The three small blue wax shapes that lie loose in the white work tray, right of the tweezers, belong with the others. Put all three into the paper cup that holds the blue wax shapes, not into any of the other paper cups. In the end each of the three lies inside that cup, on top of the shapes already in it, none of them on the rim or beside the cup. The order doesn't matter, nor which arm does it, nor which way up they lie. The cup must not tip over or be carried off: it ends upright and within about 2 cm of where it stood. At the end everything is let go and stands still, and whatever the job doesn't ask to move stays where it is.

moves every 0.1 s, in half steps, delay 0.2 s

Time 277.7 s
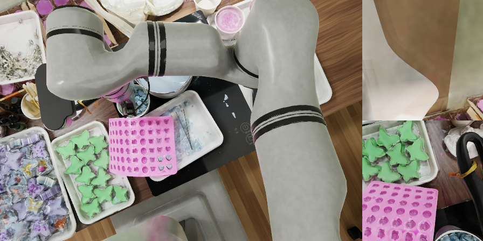C585 R468661274500600500486500599021e519587277 L345661283487556582599502514066e396621182

R525448497500534500509
R538458496501534498506
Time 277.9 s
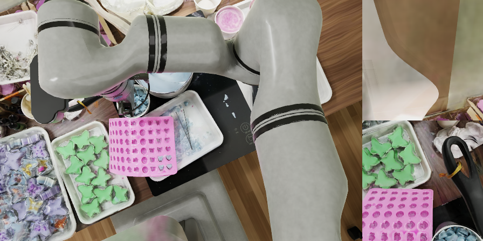C585 R469655273500600500502500600024e519585278 L345661283487556582599502514066e396621182

R544464494500534500500
R552478494500536500500e549478507
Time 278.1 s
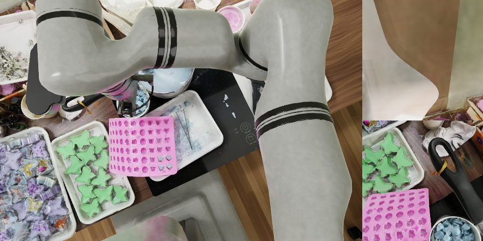C585 R472650273500600500515500599030e521584278 L345661283487556582599502514066e396621182

R557488493501536498500e558474507
R558500496501536498500
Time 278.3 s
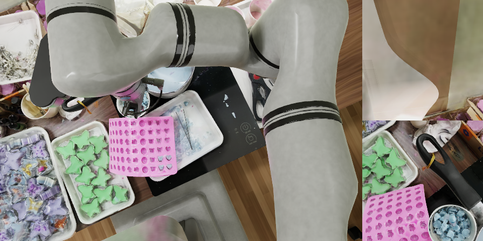C585 R477647272500600500529500596030e526582279 L345661283487556582599502514066e396621182

R555510497500536500500
R553522498498536499500
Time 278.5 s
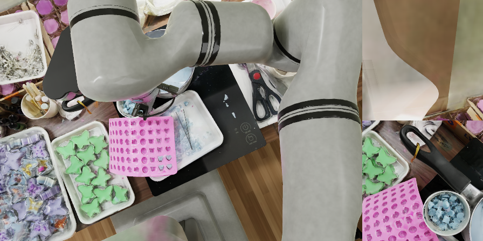C585 R483647271500600500541500591030e531581279 L345661283487556582599502514066e396621182

R549530501498536499500e558508485
R539540505500536500500e552512485
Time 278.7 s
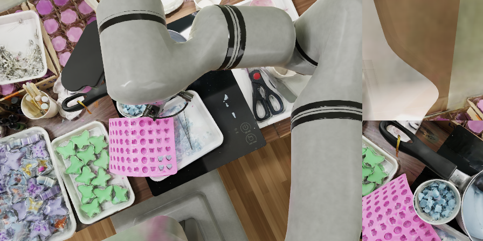C585 R488649271500600499553500585030e537582278 L345661283487556582599502514066e396621182

R534546508500536500500
R523546507500534500500
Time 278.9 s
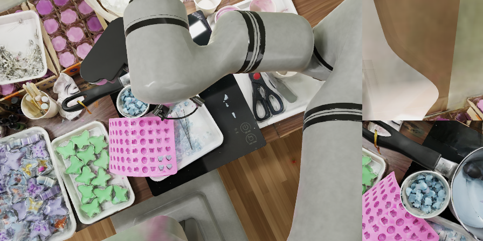C585 R492653271500600499563500577030e542584276 L345661283487556582599502514066e396621182

R513540505500528500500
R505532504500522500500
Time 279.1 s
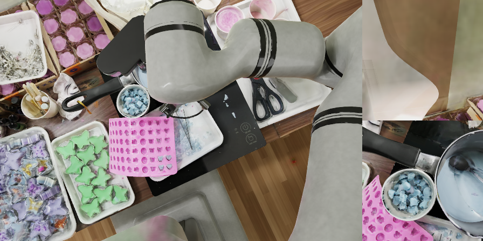C585 R495658272500600500573500568030e545586275 L345661283487556582599502514066e396621182

R504518502500512500500
R502516501500510500500
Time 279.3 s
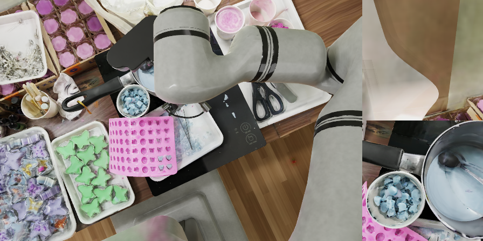C585 R495661273500600500577500564030e546588273 L345661283487556582599502514066e396621182

R498518504500512500500
R498518504497512501500
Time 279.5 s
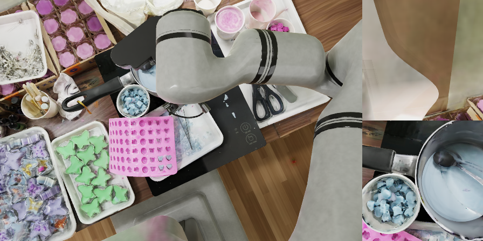C585 R496663273500600500580500560030e547589273 L345661283487556582599502514066e396621182

R499514502497510501500
R501514503500510500500
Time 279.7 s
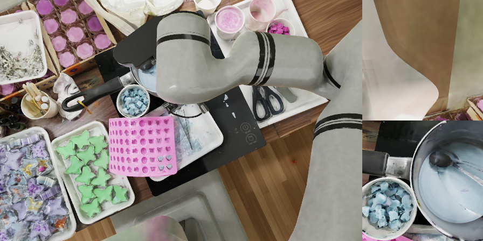C585 R495665274500600499583500556030e547590272 L345661283487556582599502514066e396621182

R499514502500510500500
R499514502500510500500
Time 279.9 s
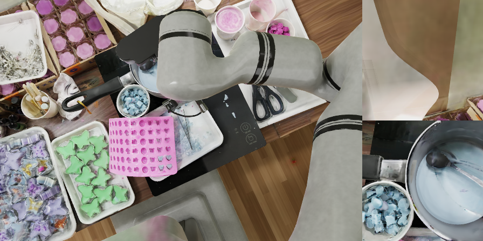C585 R496666274500600499585500553030e547591271 L345661283487556582599502514066e396621182

R499508502500506500500
hold
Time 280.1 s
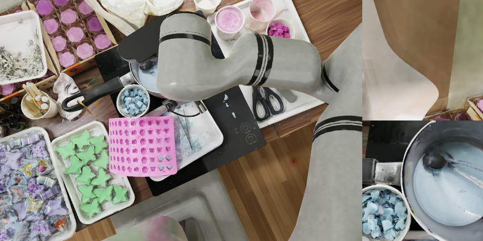C585 R496667274500600499586500551030e547592271 L345661283487556582599502514066e396621182

hold
hold
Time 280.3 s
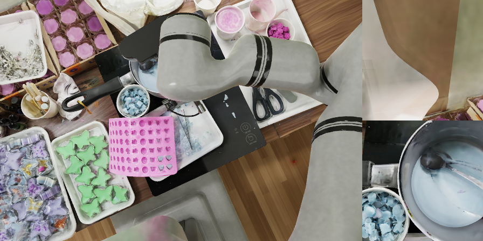C585 R496668274500600499587500550030e547592271 L345661283487556582599502514066e396621182

R498508499
R499516497
R501518498
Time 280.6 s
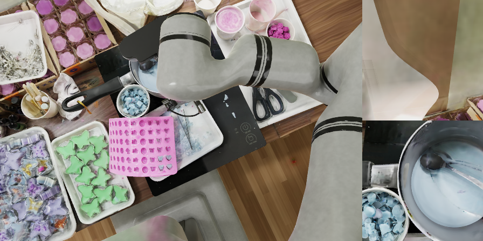C585 R495668274500600500587500550030e547593271 L345661283487556582599502514066e396621182

R501518498
R501518498
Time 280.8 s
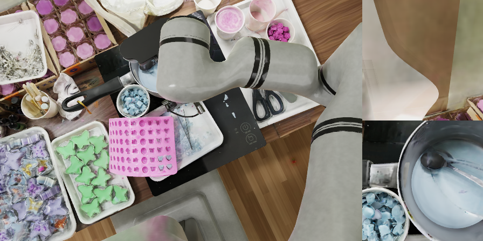C585 R495670274500600499587500550030e547593270 L345661283487556582599502514066e396621182

R501518498
R500518500
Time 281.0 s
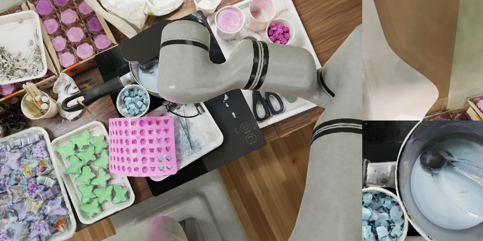C585 R496672274500600499587500550030e548595270 L345661283487556582599502514066e396621182

R500518500
R501518498
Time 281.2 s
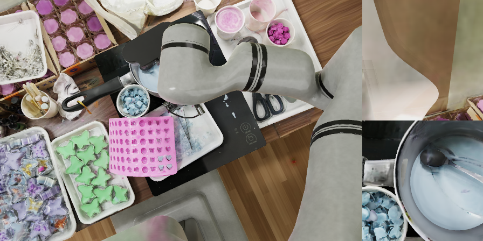C585 R496674274500600499587500550030e548595269 L345661283487556582599502514066e396621182

R501516498
R500510500
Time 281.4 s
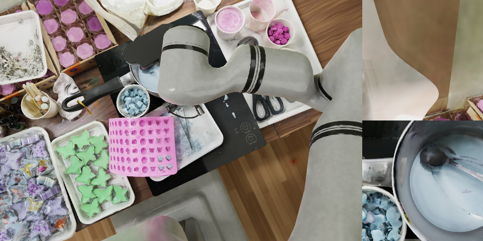C585 R496676274500600499587500550030e548596269 L345661283487556582599502514066e396621182

R500510500
R500512500
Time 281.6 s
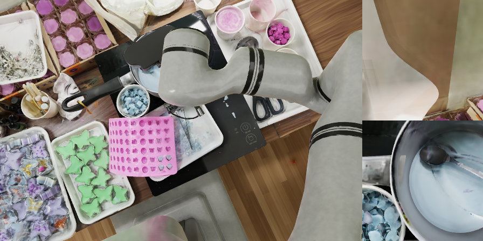C585 R496677274500600499587500550030e548597268 L345661283487556582599502514066e396621182

R501512498
R500510500500502500495
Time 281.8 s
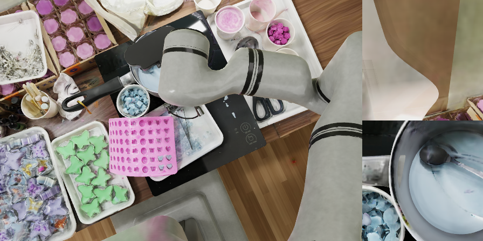C585 R496678274500600499587501550030e548597268 L345661283487556582599502514066e396621182

R499510502502502501495
R499506502502500501490
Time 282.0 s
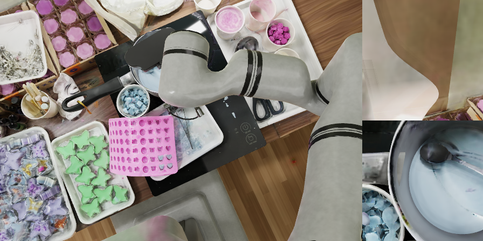C585 R496679274500600499587501549029e548598268 L345661283487556582599502514066e396621182

R500506500500500500490
R500506500500500500490
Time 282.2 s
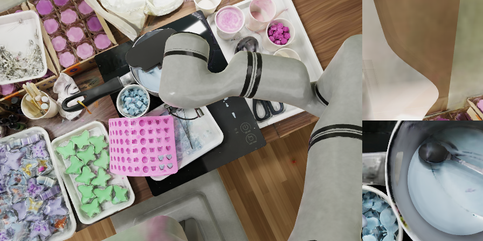C585 R496680274500600500587500549024e548598267 L345661283487556582599502514066e396621182

R501504498500500500493
R501504498500500500492
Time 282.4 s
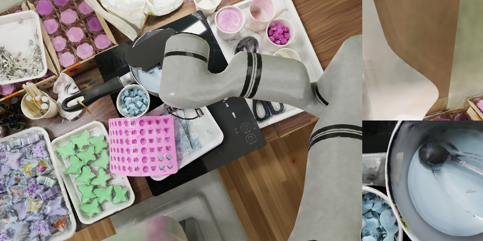C585 R496680274499600500587501549015e548598267 L345661283487556582599502514066e396621182

R503504499498500499494
R503502499499500497495
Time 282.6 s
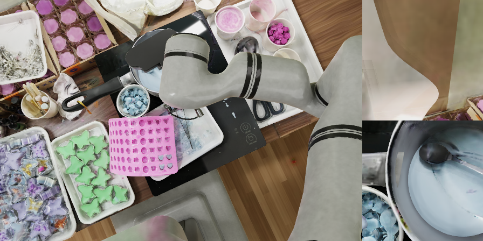C585 R495680274499600500587501549010e548598267 L345661283487556582599502514066e396621182

R503502499501500498495
R503502499500500500495
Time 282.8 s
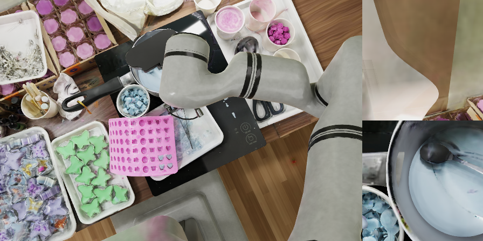C585 R495680274499600500587501549009e548598267 L345661283487556582599502514066e396621182

R503502499500500500505
hold
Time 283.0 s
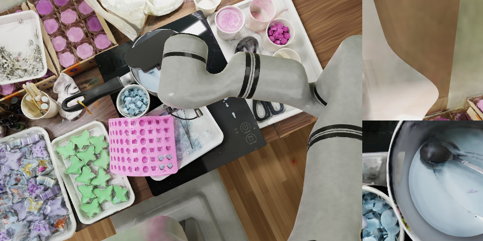C585 R495680274500600500587500549009e548598267 L345661283487556582599502514066e396621182

hold
hold
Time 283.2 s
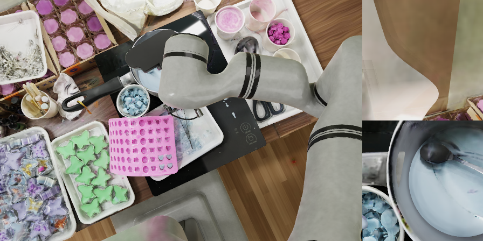C585 R495680274500600500587500550009e548598267 L345661283487556582599502514066e396621182

R498464488
R492426477
R472412484
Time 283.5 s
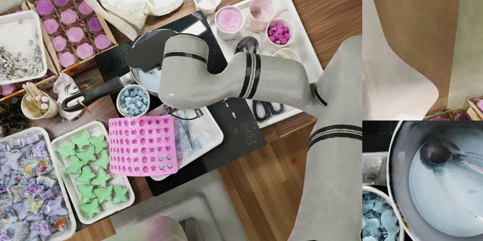C585 R495678273500600499587500549009e547597268 L345661283487556582599502514066e396621182

R460418492
R441424497
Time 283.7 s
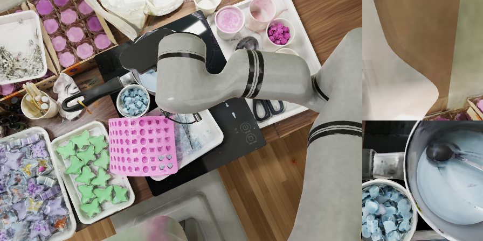C585 R494671271500600499587501549009e546595270 L345661283487556582599502514066e396621182

R431432495
R426454500
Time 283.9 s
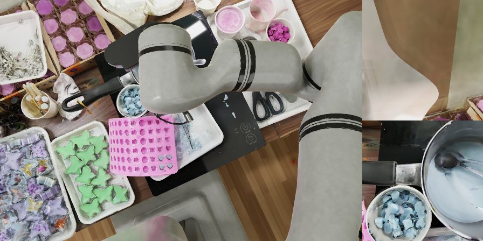C585 R489663271500600500588500548009e540592273 L345661283487556582599502514066e396621182

R432476502
R444486500
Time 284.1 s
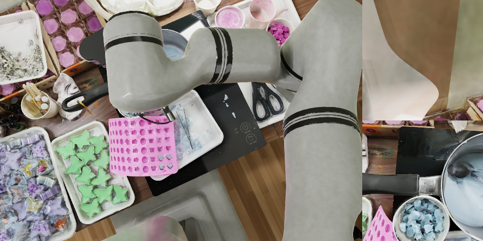C585 R482657271500600500587500549009e532589276 L345661283487556582599502514066e396621182

R468492498
R483512499501500498500e486490503
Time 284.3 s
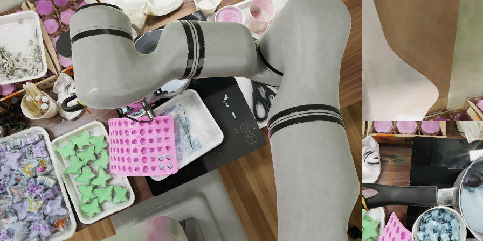C585 R474655271500600500587500549009e524587277 L345661283487556582599502514066e396621182

R488526502e491498501
R488522502
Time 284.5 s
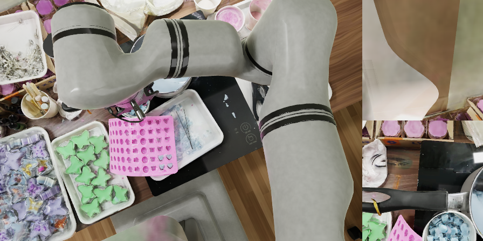C585 R472656271500600500587500549009e522586277 L345661283487556582599502514066e396621182

R491518501
R494516500
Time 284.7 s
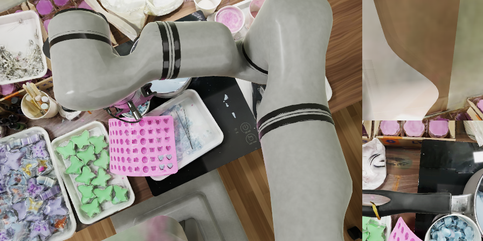C585 R471657271501600500587499549009e521586277 L345661283487556582599502514066e396621182

R494514500
R494514500
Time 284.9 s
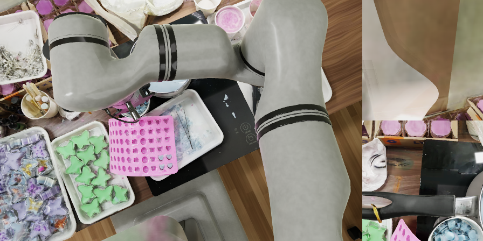C585 R470660271501600500587499549009e521587277 L345661283487556582599502514066e396621182

R494514500
R496514500
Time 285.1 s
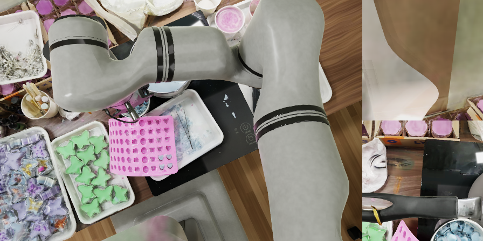C585 R470661271501600500587499549009e520588277 L345661283487556582599502514066e396621182

R496508498
R498504499
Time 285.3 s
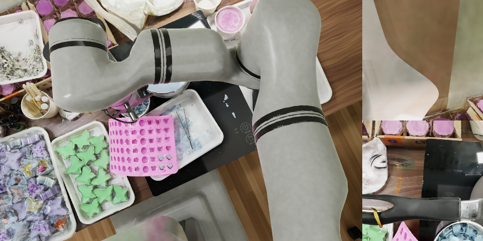C585 R469662271501600500587499549009e520589276 L345661283487556582599502514066e396621182

hold
hold
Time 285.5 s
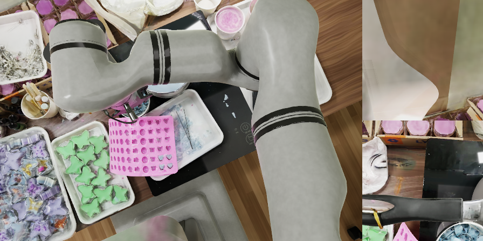C585 R469663271501600500587499549009e520589276 L345661283487556582599502514066e396621182

hold
R500494500500500500514
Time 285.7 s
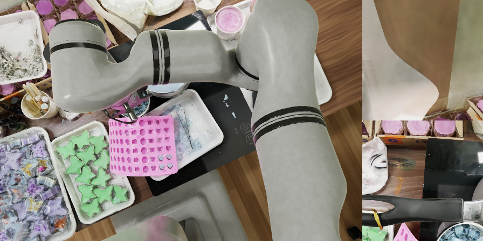C585 R469663271501600500587500549009e520589276 L345661283487556582599502514066e396621182

R500490500500500500513
R511450500500500500508
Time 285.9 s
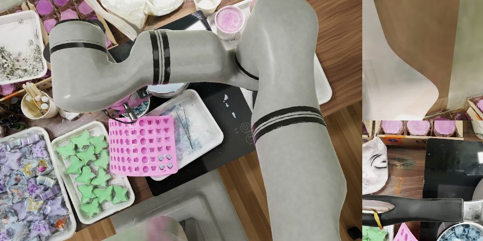C585 R469663271501600500587499549011e520589276 L345661283487556582599502514066e396621182

R523412503
R543406507500500500540
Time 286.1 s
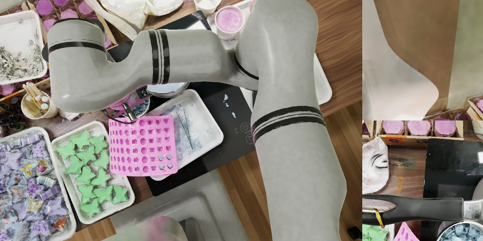C585 R469661271501600500587500549021e520588277 L345661283487556582599502514066e396621182

R562416506500500500540
R545452506501502498531
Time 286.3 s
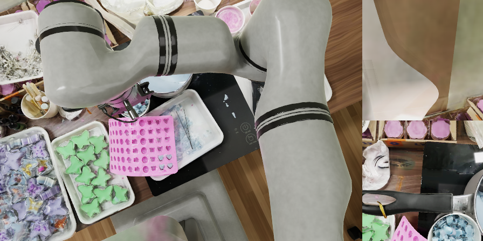C585 R472651271500600499587500549027e521583278 L345661283487556582599502514066e396621182

R517486505503502499512e515476506
Re507486503
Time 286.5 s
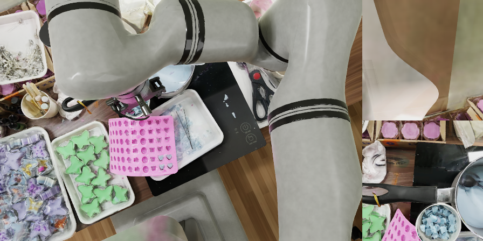C585 R478643271500600499587500549061e525579280 L345661283487556582599502514066e396621182

R501496503
hold
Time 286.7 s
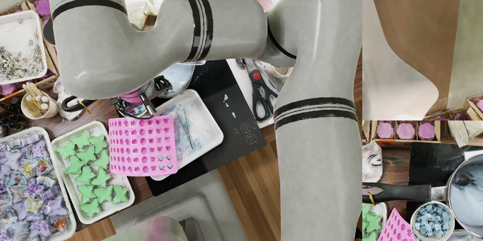C585 R478643271500600500587500549064e526578280 L345661283487556582599502514066e396621182

hold
hold
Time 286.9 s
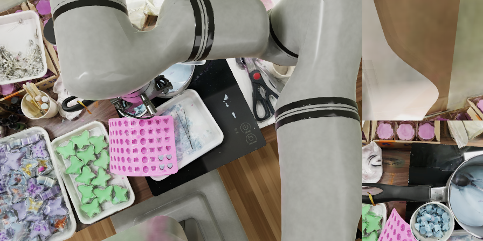C585 R478643271500600500587500549064e526578280 L345661283487556582599502514066e396621182

hold
hold
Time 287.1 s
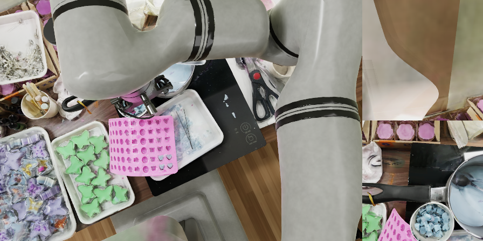C585 R478643271500600500587500549064e526577280 L345661283487556582599502514066e396621182

hold
hold
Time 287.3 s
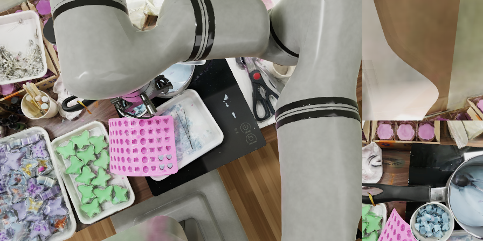C585 R478643271500600500587500549064e526577280 L345661283487556582599502514066e396621182

hold
hold
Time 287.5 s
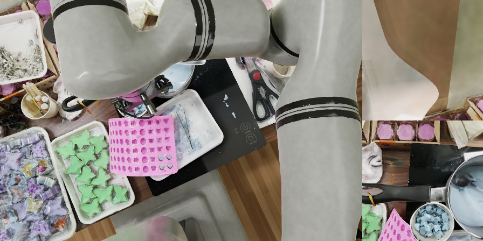C585 R478643271500600500587500549064e526577280 L345661283487556582599502514066e396621182

hold
hold
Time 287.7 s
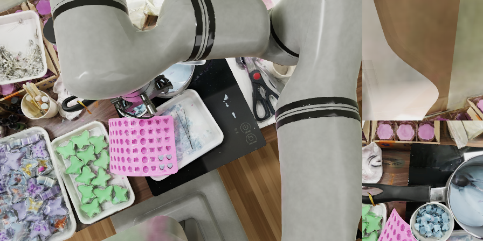C585 R478643271500600500587500549064e526577280 L345661283487556582599502514066e396621182

hold
hold
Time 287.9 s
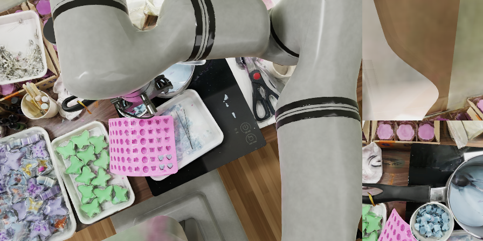C585 R479643271500600500587500549064e526577280 L345661283487556582599502514066e396621182

done
